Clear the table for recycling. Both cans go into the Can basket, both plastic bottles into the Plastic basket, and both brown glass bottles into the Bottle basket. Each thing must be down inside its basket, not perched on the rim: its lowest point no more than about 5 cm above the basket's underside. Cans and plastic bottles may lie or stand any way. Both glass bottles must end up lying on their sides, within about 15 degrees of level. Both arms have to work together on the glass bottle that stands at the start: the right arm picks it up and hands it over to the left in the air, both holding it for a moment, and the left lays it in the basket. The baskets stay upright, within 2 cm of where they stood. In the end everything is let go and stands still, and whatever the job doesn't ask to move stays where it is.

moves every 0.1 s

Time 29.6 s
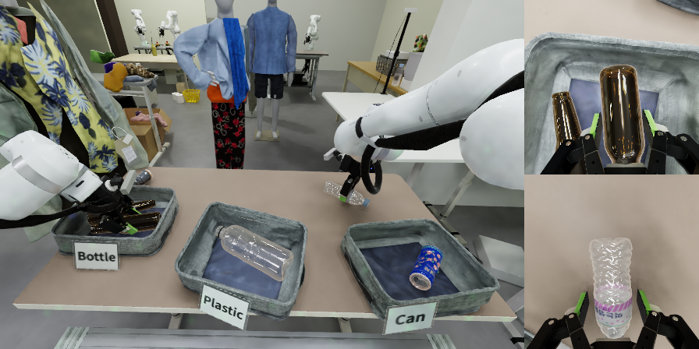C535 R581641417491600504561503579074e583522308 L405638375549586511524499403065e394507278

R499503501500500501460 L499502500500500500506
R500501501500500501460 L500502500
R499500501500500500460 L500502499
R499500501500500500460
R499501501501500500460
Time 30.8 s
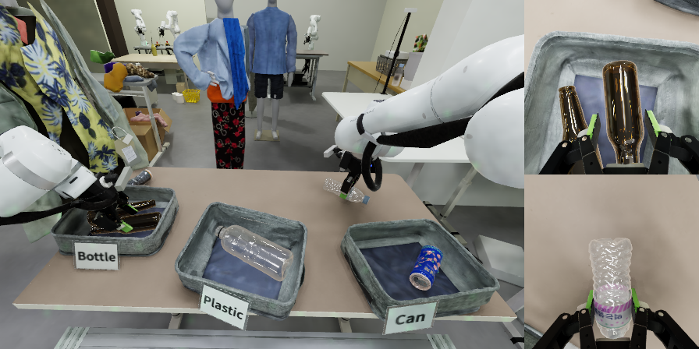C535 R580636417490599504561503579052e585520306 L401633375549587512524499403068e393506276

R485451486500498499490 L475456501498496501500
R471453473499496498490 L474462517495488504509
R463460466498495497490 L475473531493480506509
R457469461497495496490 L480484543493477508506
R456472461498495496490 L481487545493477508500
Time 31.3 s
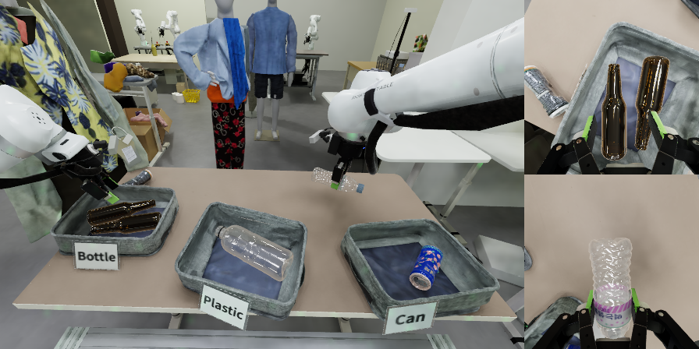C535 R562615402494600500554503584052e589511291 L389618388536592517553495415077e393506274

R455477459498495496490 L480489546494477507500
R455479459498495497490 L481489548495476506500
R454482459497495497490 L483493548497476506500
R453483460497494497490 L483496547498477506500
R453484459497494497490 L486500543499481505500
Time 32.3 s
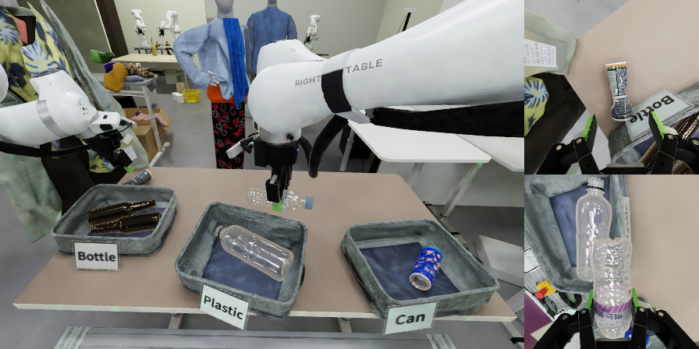C535 R510599358506599489535508593052e586508279 L377619423513596525589500454077e393514299

R450494461496495497490 L500496500
R450497460497495497490 L500498499
R452507461497496498490
R452515462498497499490
R465528473
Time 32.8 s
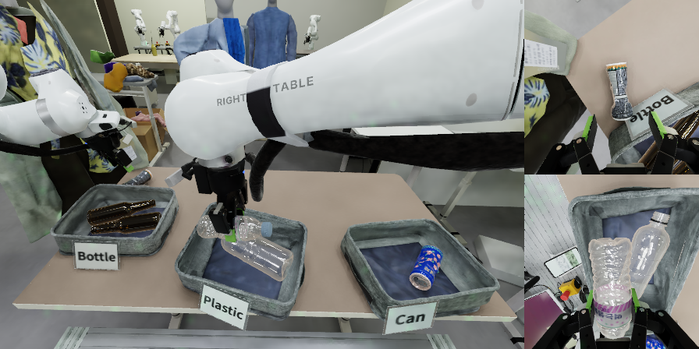C535 R485603336511598485528512595052e574512280 L377618423513596525589500454077e393514299

R475534483
R490530494
R496522498
R499508500
hold
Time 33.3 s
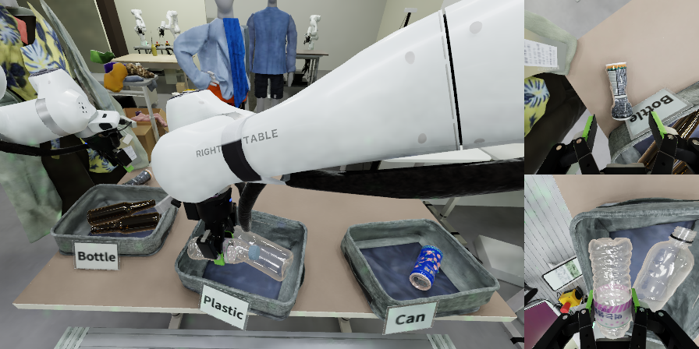C535 R481615333511598485528512595052e569514281 L377618423513596525589500454077e393514299

R499498500
R499498500
hold
hold
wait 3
R500514500 L501510503499499500500
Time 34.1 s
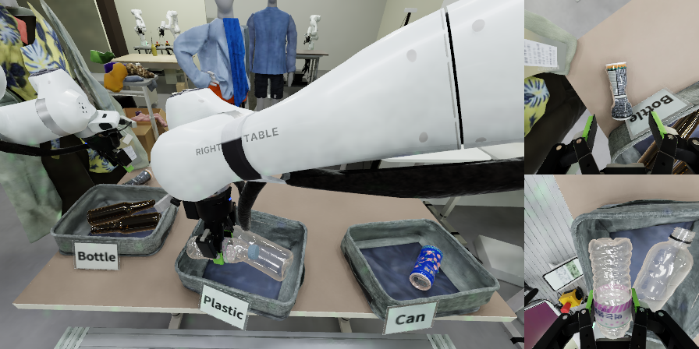C535 R480615333511598485528512595052e569514282 L377618423513596524589499454077e393514300

R500527500 L502521507
R499537501 L504533512500498500500
R498536501 L505537514501497500500
R499526501 L504531511
R499521501 L503525509
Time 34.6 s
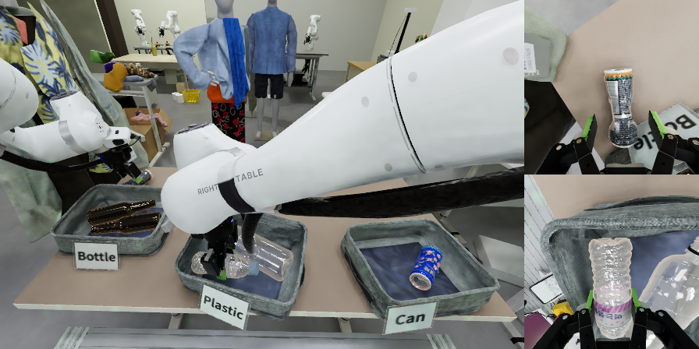C535 R481631333511598485528512595052e565517283 L379634427513596524590499457077e393519308

R499514501 L502517507
R499512501 L502515506
R499507500500499500514 L502512505
R499504500500499500512 L502509505
R498501501500500500512 L501505504500500500460
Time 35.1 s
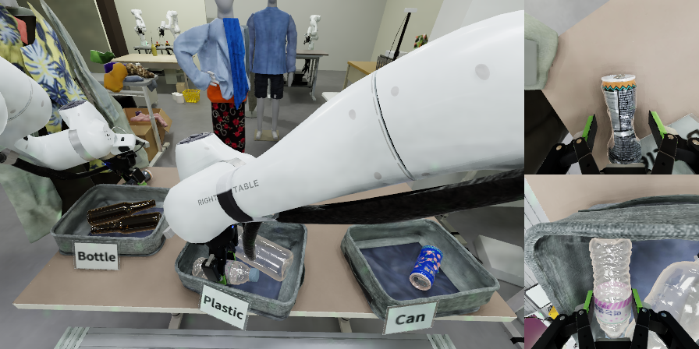C535 R481634333511598485528512595061e564518284 L379640429513596524590499457075e394522312

R499501502500500500507 L500503503500500500460
L500501502500500500460
L500501501500500500460
L500501501500500500460
L500501501500500500460
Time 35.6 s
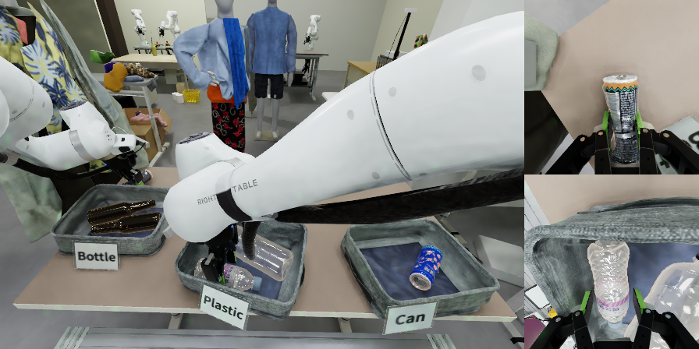C535 R480635333511598485528512595064e563518284 L379641429513596524590499457031e393522313

L500501501500500500465
L500501501500500500473
L500501501500500500473
L500501500500500500473
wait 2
R498487502 L500488499
R497474504 L501475499
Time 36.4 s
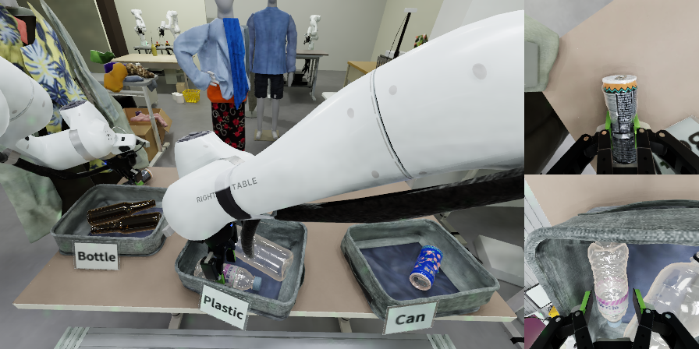C535 R480632334511598485528512595064e565517284 L380639429513596525590499457027e394521311

R501454508 L506453497
R506444511 L511441494
R527449517500501502524 L528441488499501500490
R545460521500501504524 L540445483499502501490
R561477524500502507522 L553458478500502501490
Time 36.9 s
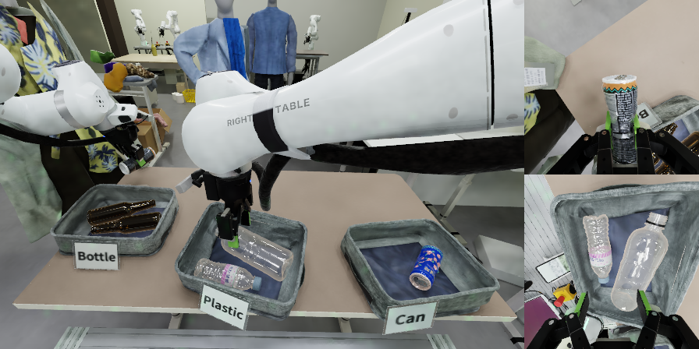C535 R492608343507598484528513595079e577511281 L393611425513596524589499454027e396513297

R562484521500502508513 L558467475500502500490
R562492519500502508500 L562481472500503500490
R563495519500502507500 L563485473500503501490
R563497520500502508500 L565491473501502501490
R563498519500502508500 L564495474501502500490
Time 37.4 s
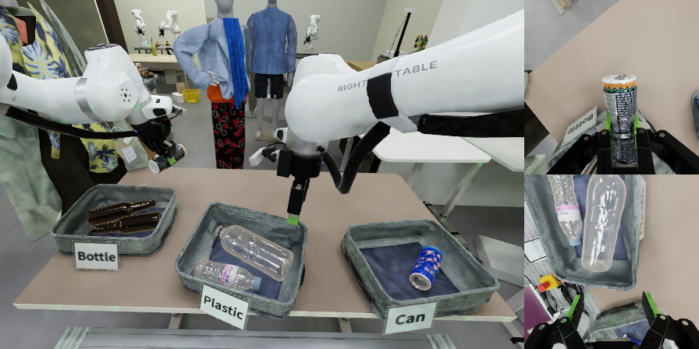C535 R525603354493598484530518594088e598505273 L427603411515596523586499449027e400508284

R563500519500502508500 L564499473501503500490
R563501518500502507500 L564499474501503501490
R562501519500502508500 L565498474501502501490
R562501519500502508500 L565498474500502500490
R562500519500502508500 L564499475500502500490
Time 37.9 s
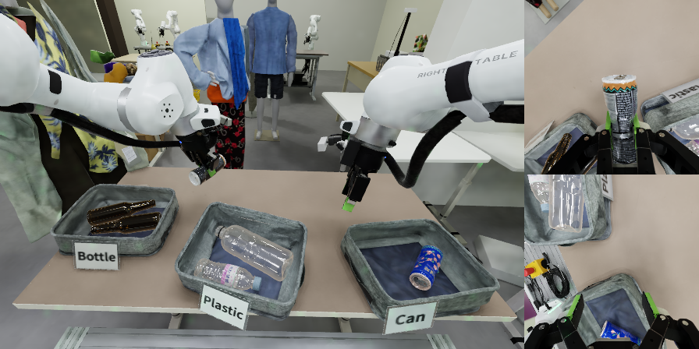C535 R559603365479597484532522592088e610504267 L463603397516596523583499444027e405507280

R562500519500501507500 L564499475501503500490
R562500519499501508500 L566499476
R562499520499502508500 L566499476501502500490
R562500521499502507500 L565498477500503501490
R561500521499501507500 L565499477500503501490
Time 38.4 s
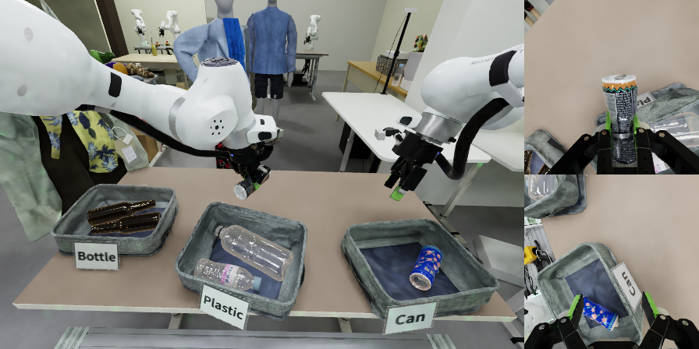C535 R593603376466593485532526591088e612505271 L498603383517596522580500440027e412509283

R561500521499501507500 L565498477500502501490
R563500522499502507500 L566498477501502500490
R555500519499501505500 L566498476501503500490
R547500517499500503500 L565498477501503501490
R532499512 L566499477
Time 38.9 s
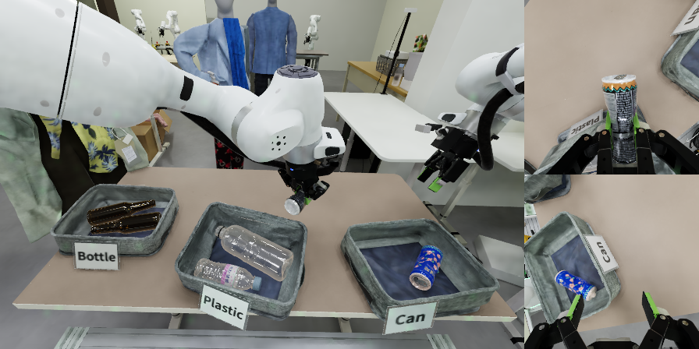C535 R622603385458589485531530590088e607508288 L533604369518596522576500435027e425515291

R524499509 L567499478500502501490
R511499503 L566501478500503500490
R503500501 L565503478501502500490
L566507477501501501490
L567511477501501501490
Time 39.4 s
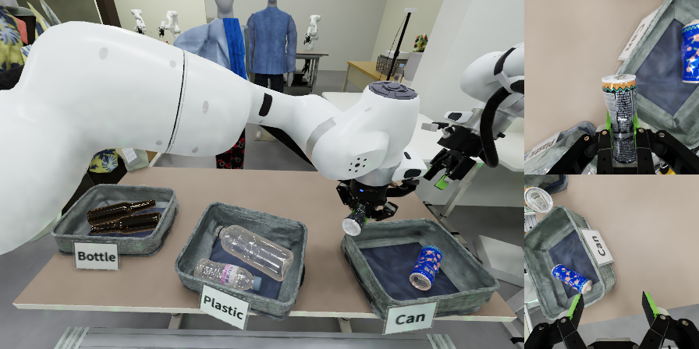C535 R626603387458589484531531590088e606510293 L568608356519596521573500432027e444530297

L556517483
L545522487
L525521494
L513519498
L502507502
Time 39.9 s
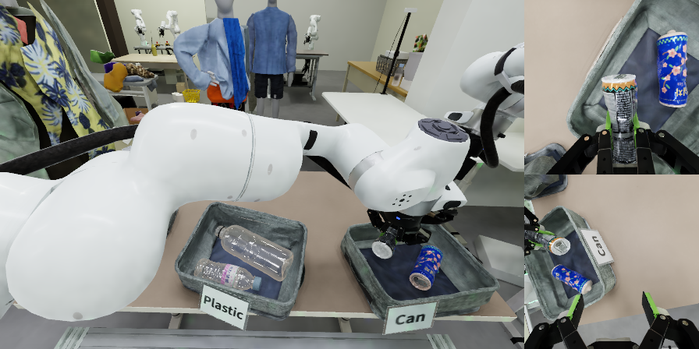C535 R626603387458589484531530590088e606510292 L584619350519596521573501431027e459546298

hold
L500495500
L500497499
L499497499
L499498500
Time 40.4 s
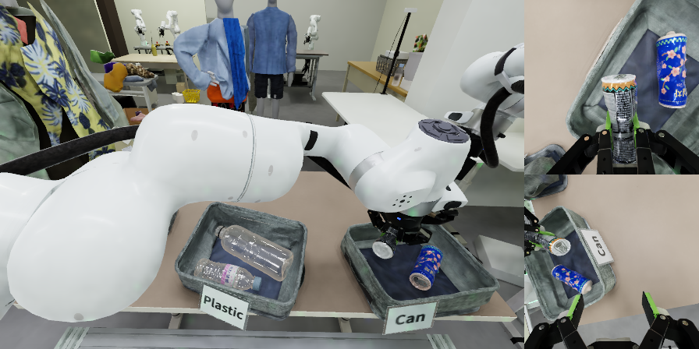C535 R626603387458589484531530590088e606510292 L584619350519596521573501432027e459546298

L499499501
hold
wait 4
L500513500
L500527500
L501537500
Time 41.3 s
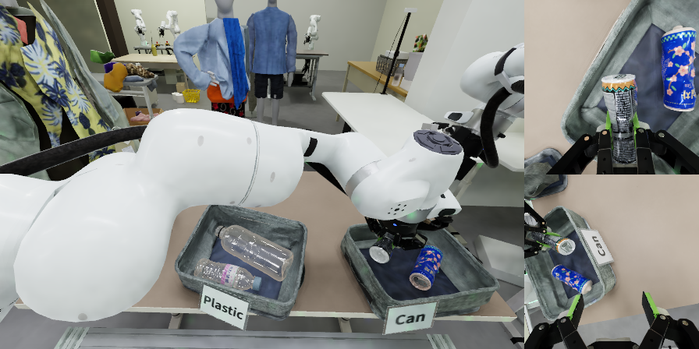C535 R626603387458589484531530590088e606510292 L584626350519596521573501432026e459547298

L501534500
L500524500
L500519500
L501514500
L501511500
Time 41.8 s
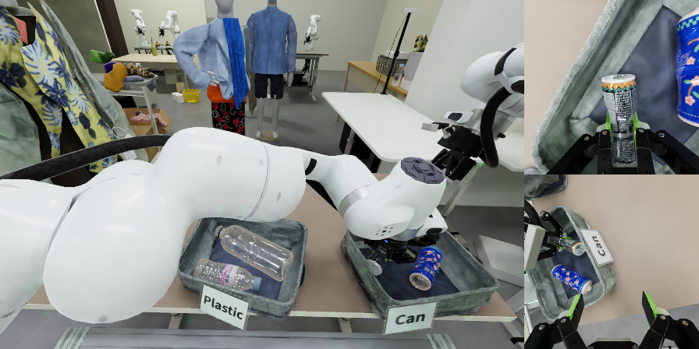C535 R626603387458589484531530590088e606510292 L584638350519596521573501432026e461551299

L500506500500500500530
L500502501500500500530
L500500501500500500530
L500500500500500500521
L500501500500500500512
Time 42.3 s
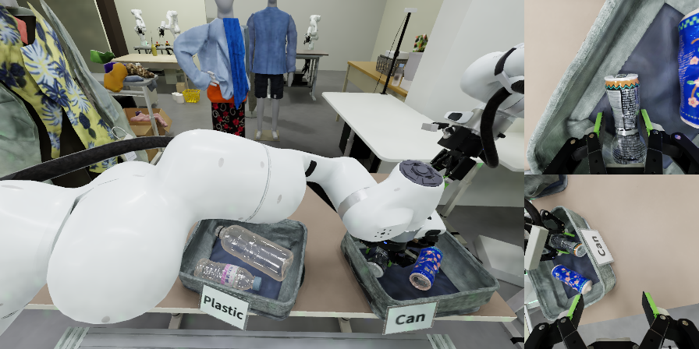C535 R626603387458589484531530590088e606510292 L584639350519596522573501432055e461551299

hold
hold
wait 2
L498489497
L496477495
L492460491
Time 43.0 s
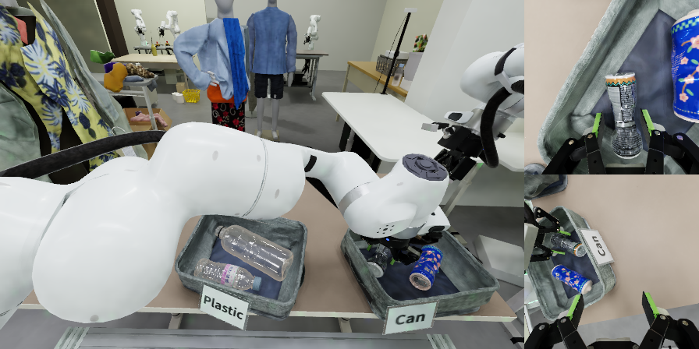C535 R626603387458589484531530590088e606510292 L584632349519596522573501432056e460548298

L489453488
L492454492500501501532
L496458497499501501532
L501470502499500500529
L503479503499500500520
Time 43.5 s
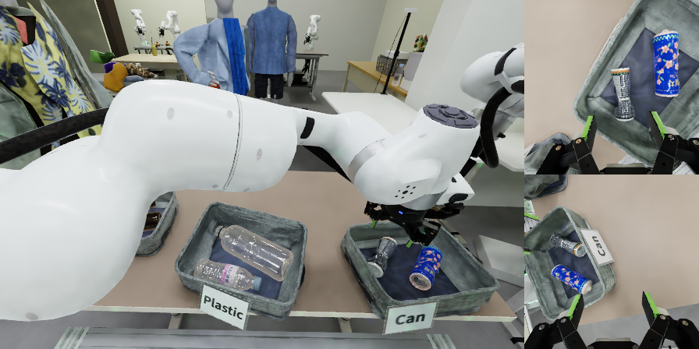C535 R626603387458589484531530590088e606510292 L582611348519596522573501432082e456540296

L502492501500500501510
L501498499
hold
hold
hold
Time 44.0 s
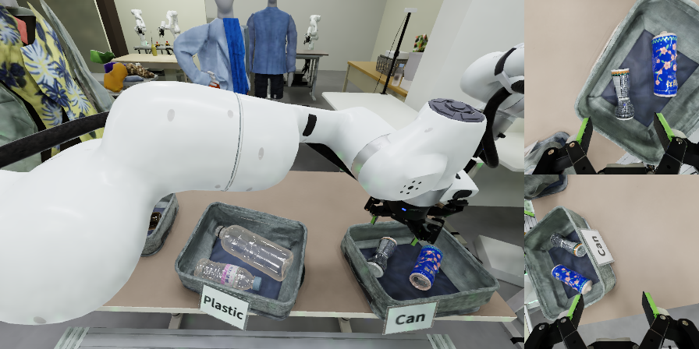C535 R626603387458589484531530590088e606510292 L582610348518596522573502432088e457541295

hold
hold
hold
hold
hold
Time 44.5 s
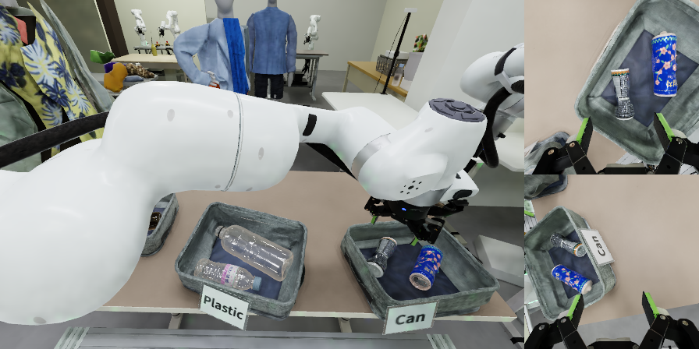C535 R626603387458589484531530590088e606510292 L582610348518596522573502431088e457541295

hold
hold
hold
hold
hold
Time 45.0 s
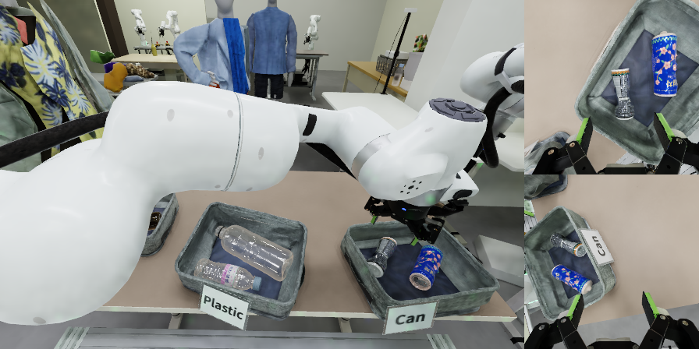C535 R626603387458589484531530590088e606510292 L582610348518596522573502431088e457541295

done
